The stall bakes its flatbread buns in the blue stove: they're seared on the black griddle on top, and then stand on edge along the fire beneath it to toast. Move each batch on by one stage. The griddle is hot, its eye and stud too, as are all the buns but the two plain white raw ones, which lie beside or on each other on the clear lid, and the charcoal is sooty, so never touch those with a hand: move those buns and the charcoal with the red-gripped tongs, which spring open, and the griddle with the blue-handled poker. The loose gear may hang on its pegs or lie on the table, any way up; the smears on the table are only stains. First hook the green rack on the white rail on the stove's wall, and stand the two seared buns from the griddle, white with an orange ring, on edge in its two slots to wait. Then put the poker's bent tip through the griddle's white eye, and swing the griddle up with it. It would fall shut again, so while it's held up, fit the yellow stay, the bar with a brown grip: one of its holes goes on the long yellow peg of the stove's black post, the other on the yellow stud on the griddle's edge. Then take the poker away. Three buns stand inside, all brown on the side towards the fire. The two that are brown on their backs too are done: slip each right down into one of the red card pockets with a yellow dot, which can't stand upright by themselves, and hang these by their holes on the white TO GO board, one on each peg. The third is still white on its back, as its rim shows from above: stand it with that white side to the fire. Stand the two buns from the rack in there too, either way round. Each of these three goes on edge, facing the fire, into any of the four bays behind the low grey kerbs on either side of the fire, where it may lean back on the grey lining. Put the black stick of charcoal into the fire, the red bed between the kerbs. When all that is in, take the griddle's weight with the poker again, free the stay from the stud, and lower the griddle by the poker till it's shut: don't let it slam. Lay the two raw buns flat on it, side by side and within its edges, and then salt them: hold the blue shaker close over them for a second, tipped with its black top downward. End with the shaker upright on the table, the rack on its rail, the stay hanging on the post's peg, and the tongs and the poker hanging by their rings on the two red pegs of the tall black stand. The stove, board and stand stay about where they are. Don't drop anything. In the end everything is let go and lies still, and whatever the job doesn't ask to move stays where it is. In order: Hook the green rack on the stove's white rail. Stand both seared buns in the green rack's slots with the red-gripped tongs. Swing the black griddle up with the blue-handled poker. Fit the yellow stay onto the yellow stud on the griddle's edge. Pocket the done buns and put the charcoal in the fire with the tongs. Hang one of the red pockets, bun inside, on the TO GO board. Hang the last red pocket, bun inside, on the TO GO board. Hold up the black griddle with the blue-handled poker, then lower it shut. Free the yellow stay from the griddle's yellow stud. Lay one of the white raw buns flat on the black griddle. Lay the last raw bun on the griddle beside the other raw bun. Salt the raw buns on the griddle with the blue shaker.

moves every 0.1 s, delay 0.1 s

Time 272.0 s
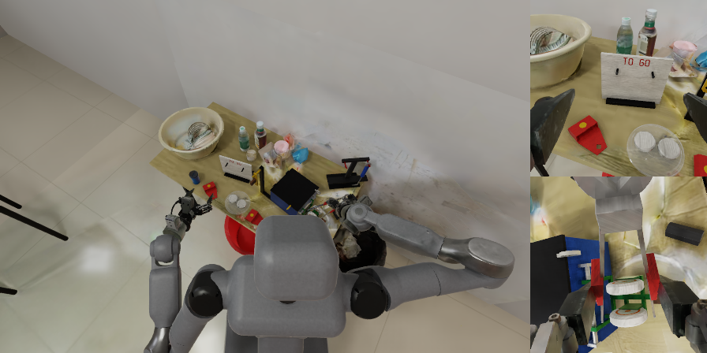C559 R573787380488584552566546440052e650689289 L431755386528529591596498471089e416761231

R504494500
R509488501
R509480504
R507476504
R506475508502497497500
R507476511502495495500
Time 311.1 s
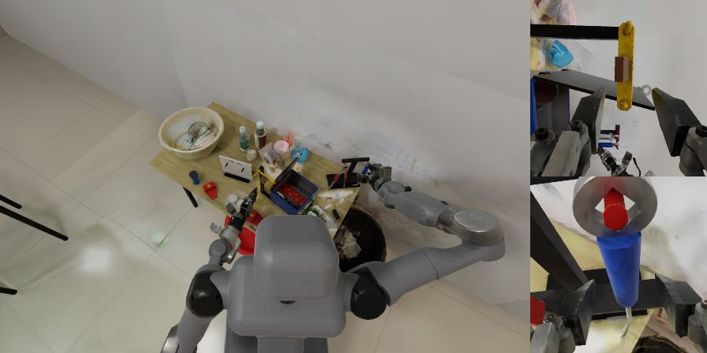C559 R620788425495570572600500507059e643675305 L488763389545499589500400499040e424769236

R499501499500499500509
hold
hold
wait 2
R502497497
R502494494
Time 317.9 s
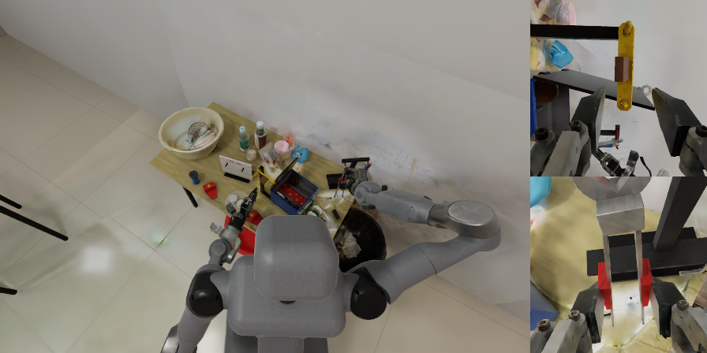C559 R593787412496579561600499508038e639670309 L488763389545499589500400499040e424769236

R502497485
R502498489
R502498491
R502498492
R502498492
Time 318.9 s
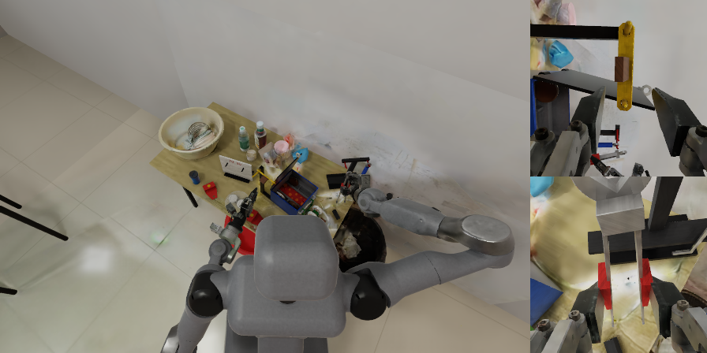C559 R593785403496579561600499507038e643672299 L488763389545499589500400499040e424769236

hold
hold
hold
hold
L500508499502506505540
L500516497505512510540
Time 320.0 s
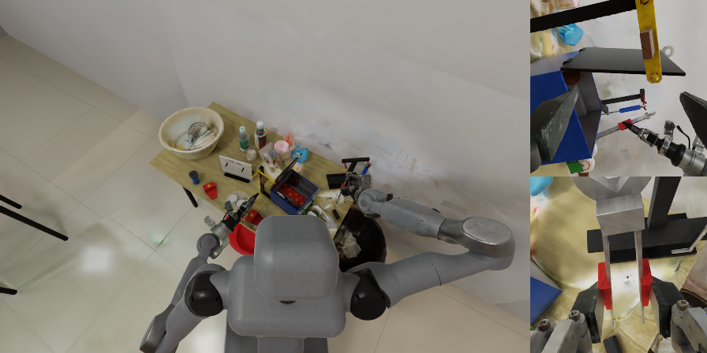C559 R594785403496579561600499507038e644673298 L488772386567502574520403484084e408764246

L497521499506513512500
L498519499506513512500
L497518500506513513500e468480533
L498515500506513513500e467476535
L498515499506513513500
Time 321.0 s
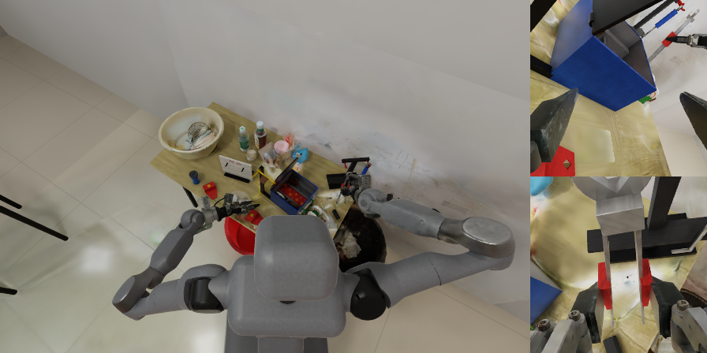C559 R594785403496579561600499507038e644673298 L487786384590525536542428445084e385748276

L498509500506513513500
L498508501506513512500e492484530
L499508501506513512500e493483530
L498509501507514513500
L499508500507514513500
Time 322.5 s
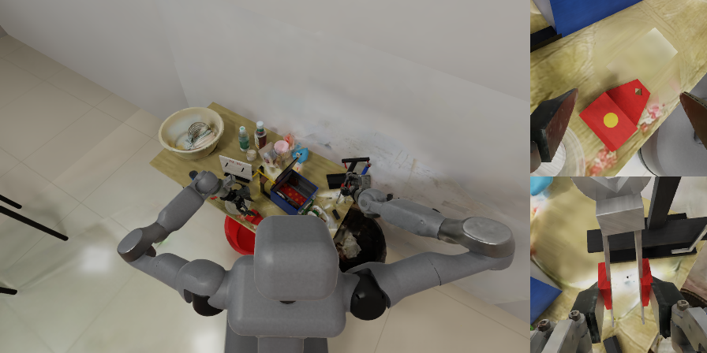C559 R594785403496579561600499507038e644673298 L485799382563578494516480403084e385734314

L500504498506514513500
L502502498506514512500
L500502498506514512500
L500503497506514513500
L501503498506514513500e510481525
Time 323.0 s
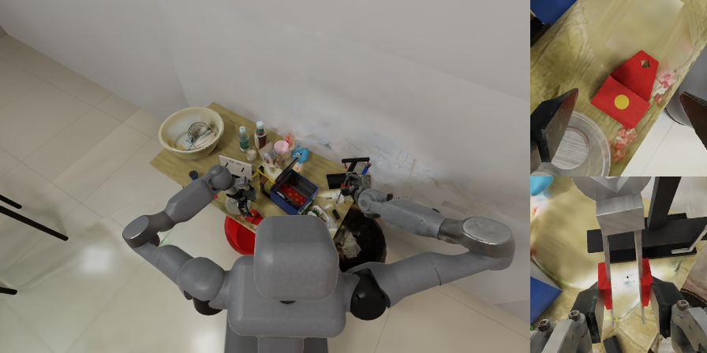C559 R594785403496579561600499507038e644673298 L483801381541591492495493400084e389728324

L501503497506515512500e510478525
L497504499506515513500
L498505498506514513500
L500506498506514513500
L499507497505514513500e516480523
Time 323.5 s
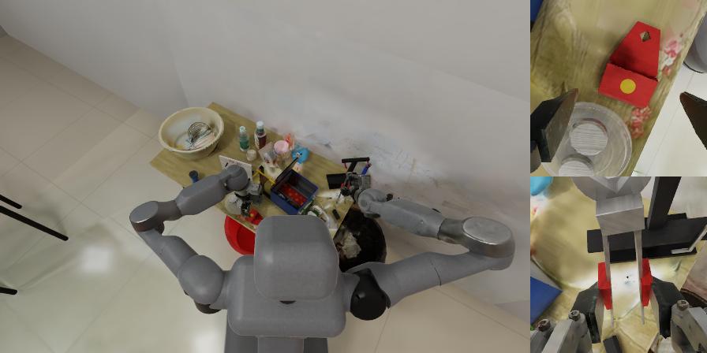C559 R594785403496579561600499507038e644673298 L482804381517598495471501404084e395720335

L499509498505514513500e518478524
L497510500506514513500
L499507498503509508500
L500506498502505505500
L498507501502504504500e508487509
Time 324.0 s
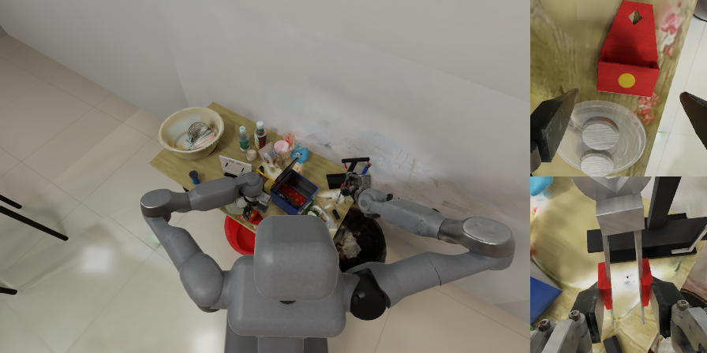C559 R594785403496579561600499507038e644673298 L481808381498600502452501412084e402713344

L500508499502505504500e510485511
L498507501502505505500
L499507500502505505500
L499506500501504504500
L499504500501502502500
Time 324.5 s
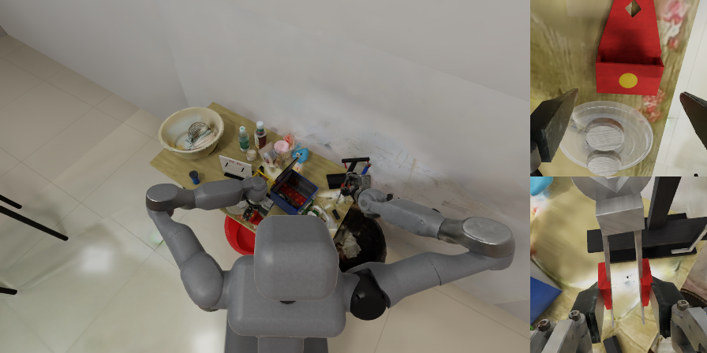C559 R594785403496579561600499507038e644673298 L480811381491599506445500416084e406709348

Le503494503
Le502494502
hold
hold
hold
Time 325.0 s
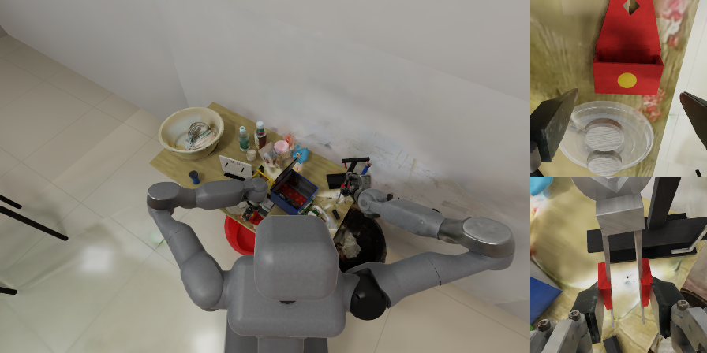C559 R594785403496579561600499507038e644673298 L480812381490599507445500417084e407708349

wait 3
L500508500
L499514501
L497516500499501500500
L498509500
L498508501
L499508501
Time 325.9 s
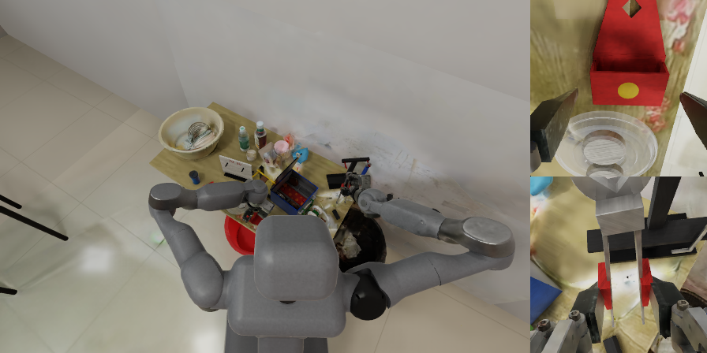C559 R594785403496579561600499507038e644673298 L480817381490599507443500418084e408710349

L498509500e503499502
L499508500e503499502
L498508501
L498508501
L498506500
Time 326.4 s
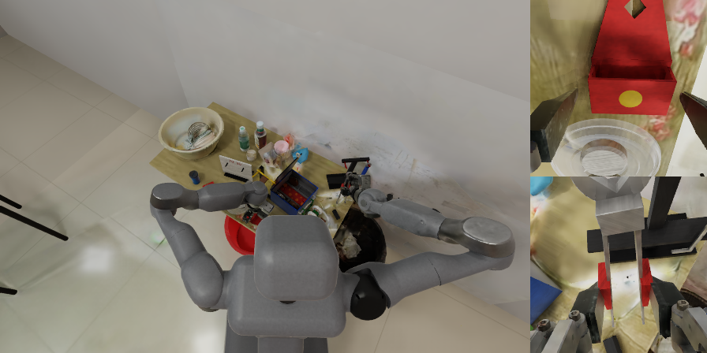C559 R594785403496579561600499507038e644673298 L480820381490599507443500418084e409711349

L499503501
hold
hold
hold
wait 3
L500500500500500500472
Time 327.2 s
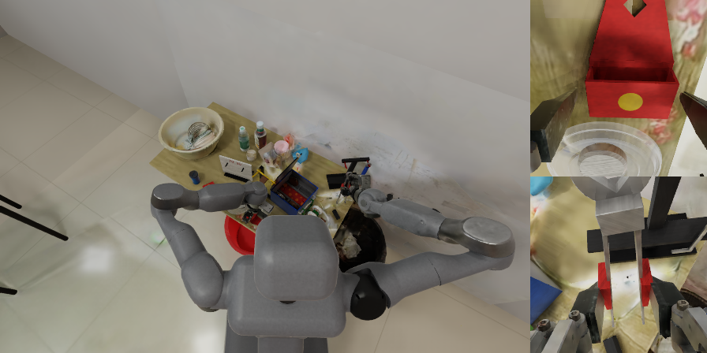C559 R594785403496579561600499507038e644673298 L479822381490599507444500417084e409711349

L500500500500500500471
L500500500500500500479
L500500500500500500493
L500500500500500500493
L500500500500500500494
L500495500500500500504
L500490500
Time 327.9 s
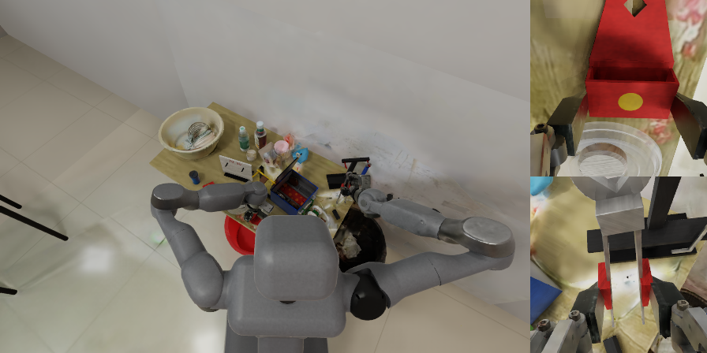C559 R594785403496579561600499507038e644673298 L479821381490599507443500417062e408711349

L502481500500496495500
L503475500501493491490
L504478501502490487490
L508483498502489485504
L506490497502488485500
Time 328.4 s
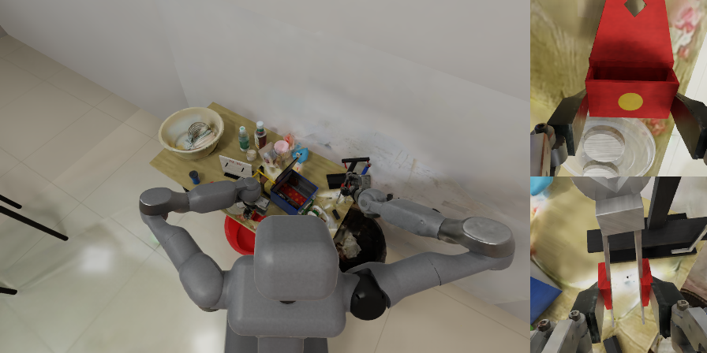C559 R594785403496579561600499507038e644673298 L481813382504600508453508412062e400711342

L508493497502489484500
L508496497501489484500
L508498497501488484500
L508499497502488485500
L507499497502489485500
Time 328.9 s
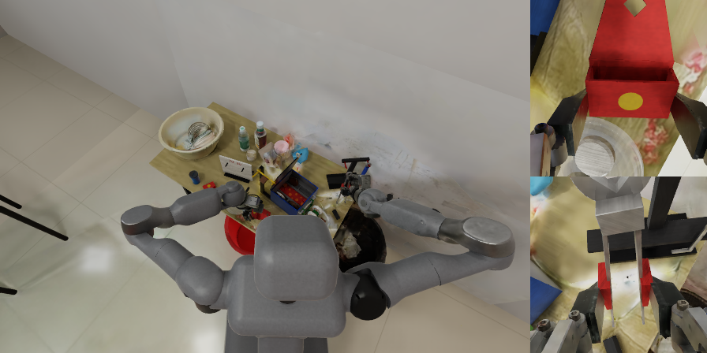C559 R594785403496579561600499507038e644673298 L485810381529595514477521405062e388717327

L509498497501489484500
L507499498501488485500
L507499498501488485500
L507499497501489485500
L506498499502488485500
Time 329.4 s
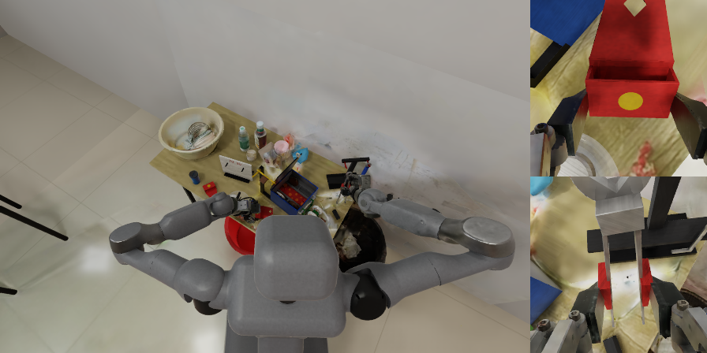C559 R594785403496579561600499507038e644673298 L490809381551582525505527404062e381721313

L506498499502488485500
L507498498501489486500
L507498499501489486500
L508497500501488485500
L507499499501488485500
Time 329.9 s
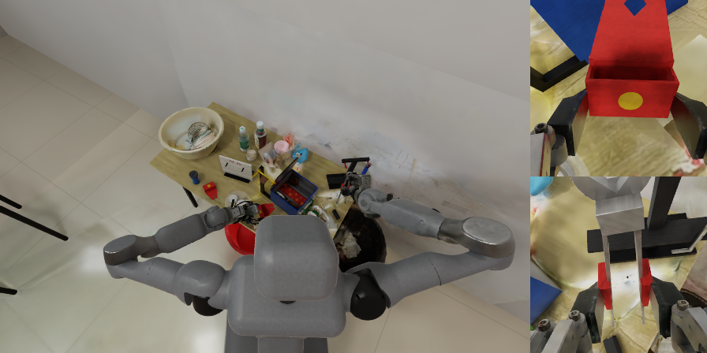C559 R594785403496579561600499507038e644673298 L494807382564565541532525409062e378724303

L508499498501489486500
L509499498501488486500
L511499498501488485500
L514499496501489485500
L513501497501489486500
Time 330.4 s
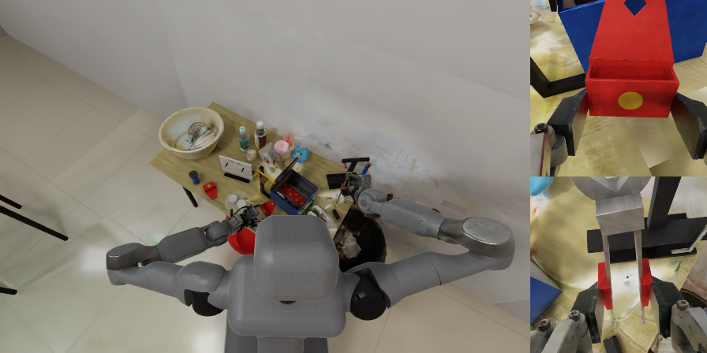C559 R594785403496579561600499507038e644673298 L499805383569545557557516419062e378729299

L513502497501490487500
L509503497500493491500e507519494
L506503499500496494500e506515495
L505499505501496495500
L506500505500496496500
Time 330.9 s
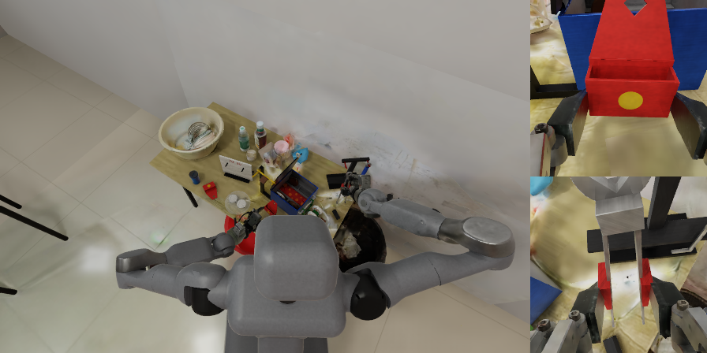C559 R594785403496579561600499507038e644673298 L504805383567531567569505428062e381738297

L506500504500496495500
L506499504501496495500
L504501503500497497500
L502500501
hold
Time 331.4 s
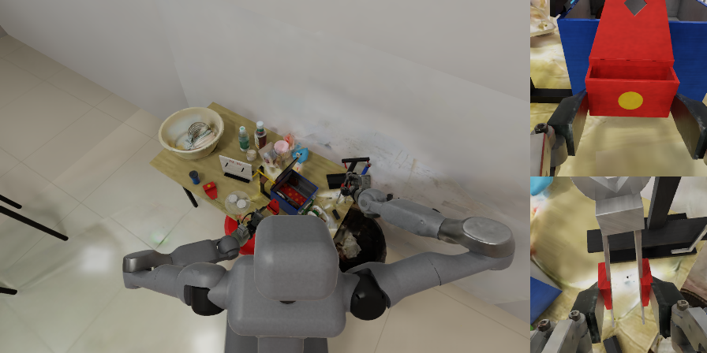C559 R594785403496579561600499507038e644673298 L507804384565527571574501432062e384743298

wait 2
R491493498503496501500
R482486495506493502500
R473480490509490503500
R468476488511488504500
R464474486512487505500
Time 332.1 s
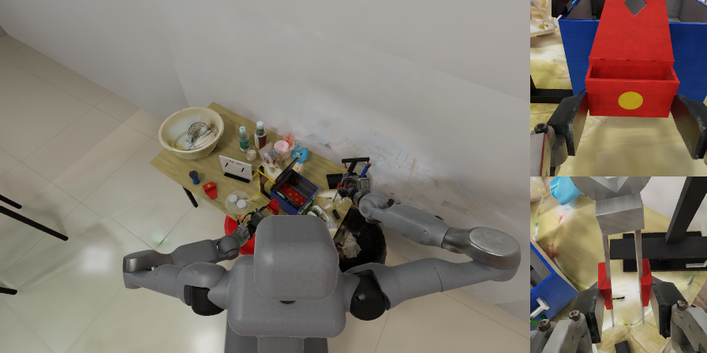C559 R586778402488572568598499519038e647677291 L507804385565526571574500433062e384743298

R464474486512487504500
R465477486511488504500
R467480486510489504500e500497488
R475485489507492502500e499490495
R476488487506492502500
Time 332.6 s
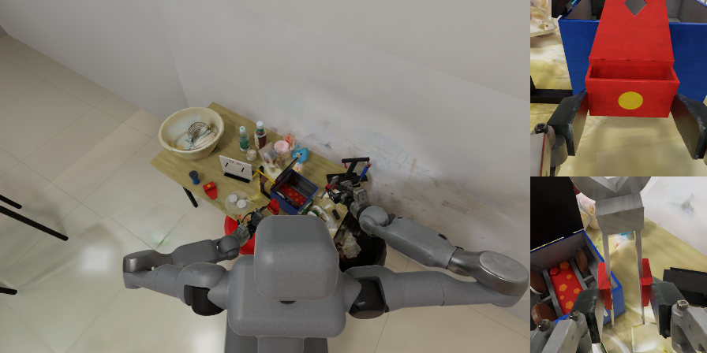C559 R569767396468557576592499539038e650685278 L507804385565526571574500433062e384743298

R471487485508490502500
R475492485507491501500
R474494484507490502500
R470495483509489503500
R478500486506492502500
